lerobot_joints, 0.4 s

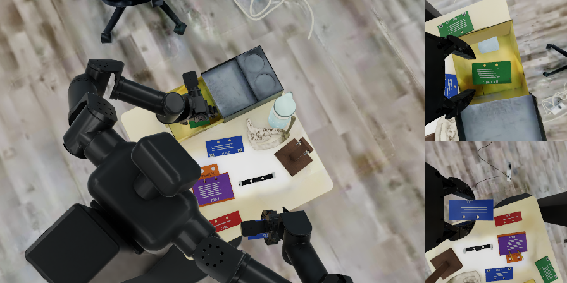R joints -98 -78 149 -126 25 4 45, 187 -302 119, -11 9 -99, 63 77 0, 64. L joints -29 42 -73 -104 134 -30 71, 319 154 47, 2 1 -100, 84 -54 2, 88. Camera 9 -213 1981, 14 14 -98, 69 -72 0
{"right_j1.pos": -97.6, "right_j2.pos": -78.0, "right_j3.pos": 149.3, "right_j4.pos": -125.8, "right_j5.pos": 25.2, "right_j6.pos": 4.0, "right_j7.pos": 45.0, "right_grip.pos": 61, "left_j1.pos": -29.4, "left_j2.pos": 41.5, "left_j3.pos": -73.4, "left_j4.pos": -103.8, "left_j5.pos": 134.2, "left_j6.pos": -29.5, "left_j7.pos": 71.3, "left_grip.pos": 83}

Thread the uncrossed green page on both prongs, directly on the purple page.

{"right_j1.pos": -97.6, "right_j2.pos": -78.0, "right_j3.pos": 149.3, "right_j4.pos": -125.8, "right_j5.pos": 25.2, "right_j6.pos": 4.0, "right_j7.pos": 45.0, "right_grip.pos": 49, "left_j1.pos": -29.2, "left_j2.pos": 40.5, "left_j3.pos": -72.3, "left_j4.pos": -101.6, "left_j5.pos": 136.4, "left_j6.pos": -29.4, "left_j7.pos": 70.7, "left_grip.pos": 84}
